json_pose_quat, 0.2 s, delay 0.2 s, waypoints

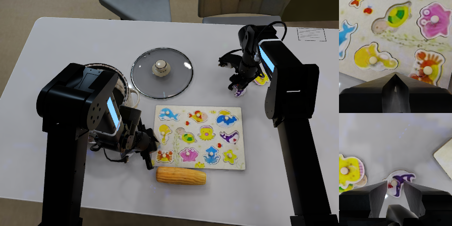R 524 -217 24, -2 1 -100, -68 73 2, 29. L 315 83 20, 22 -46 -86, -96 -25 -11, 0. Camera -1 0 850, 46 5 -89, -1 -100 -6
{"right": {"position": [0.524, -0.217, 0.024], "rotation": [0.005, 0.364, -0.931, -0.008], "gripper": 0.029}, "left": {"position": [0.315, 0.083, 0.020], "rotation": [0.115, 0.752, -0.603, 0.239], "gripper": 0.000}}

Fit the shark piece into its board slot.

{"right": {"position": [0.525, -0.218, 0.012], "rotation": [0.001, 0.364, -0.931, -0.007]}, "left": {"position": [0.303, 0.095, 0.009], "rotation": [0.106, 0.765, -0.600, 0.208]}}
